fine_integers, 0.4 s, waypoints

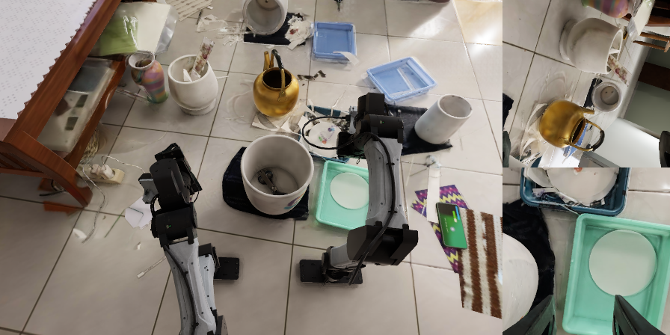R 316 -226 265, 35 -3 -94, -8 -100 0, 40. L 234 258 321, 87 19 -46, 40 28 87, 97. Camera -129 41 971, 47 3 -88, 3 -100 -2
31594,-22642,26480,30727,-1246,5623,3976,23445,25837,32122,12084,18337,9635,9747

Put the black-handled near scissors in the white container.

31243,-22822,27008,30614,-1294,5960,4070,23429,25844,32125,12084,18337,9635,9820
